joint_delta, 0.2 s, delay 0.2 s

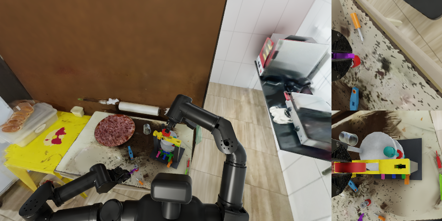R joints -136 -7 112 -71 83 -72 -38, 482 21 372, 9 24 -97, -92 38 1, 18. L joints 83 80 73 -152 -105 -60 -12, 288 284 106, 41 -17 -90, 73 65 21, 9. Camera -121 26 1207, 68 1 -73, 4 -100 2

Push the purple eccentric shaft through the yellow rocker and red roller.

R500500500500500500500482 L485504509492551511471491
